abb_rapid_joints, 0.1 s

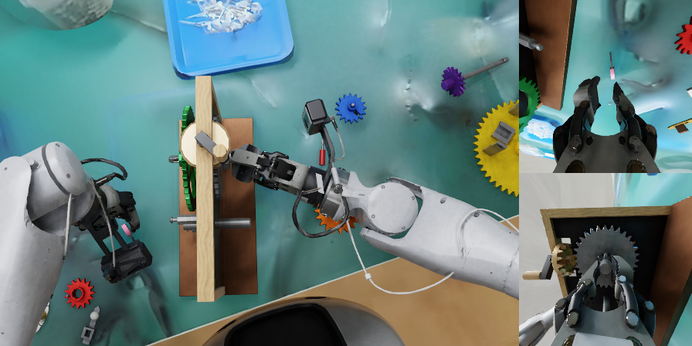R joints -67 -56 30 -78 32 -30 9, 410 -13 125, 62 78 -1, 0 -1 -100, 20. L joints 53 -64 -51 -76 -141 -34 87, 382 202 50, -14 -15 -98, -17 98 -13, 21. Camera 233 5 946, 17 -5 -98, -30 -96 0
T_ROB_R: MoveAbsJ [-67.5,-56.1,30.1,-77.9,32.4,-29.6,8.5], vmax, fine, tool0;
T_ROB_R: g_MoveTo 19.6;
T_ROB_L: MoveAbsJ [53.1,-63.8,-50.7,-76.3,-141.1,-34.1,87.4], vmax, fine, tool0;
T_ROB_L: g_MoveTo 20.7;

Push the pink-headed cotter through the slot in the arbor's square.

T_ROB_R: g_MoveTo 16.1;
T_ROB_L: MoveAbsJ [50.2,-63.3,-46.7,-73.9,-142.7,-37.6,87.7], vmax, fine, tool0;
T_ROB_L: g_MoveTo 20.4;
